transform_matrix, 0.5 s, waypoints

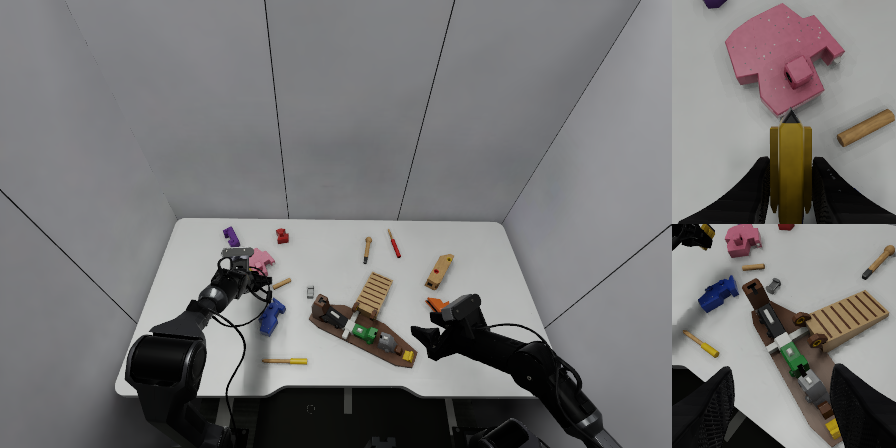R 197 -146 282, 56 57 -60, 58 -79 -20, 52. L 396 283 105, 52 2 -85, 7 -100 2, 21. Camera -101 59 970, 63 -2 -77, 0 -100 2
right matrix: 0.588 0.584 0.559 0.197 0.242 -0.787 0.567 -0.146 0.771 -0.199 -0.605 0.282; gripper: 0.052
left matrix: 0.852 0.065 0.519 0.396 0.066 -0.998 0.017 0.283 0.519 0.019 -0.855 0.105; gripper: 0.021

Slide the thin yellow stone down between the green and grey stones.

right matrix: 0.821 0.471 0.322 0.305 0.219 -0.781 0.584 -0.049 0.527 -0.409 -0.745 0.268
left matrix: 0.592 -0.283 0.755 0.410 -0.181 -0.959 -0.218 0.197 0.786 -0.008 -0.619 0.152; gripper: 0.000
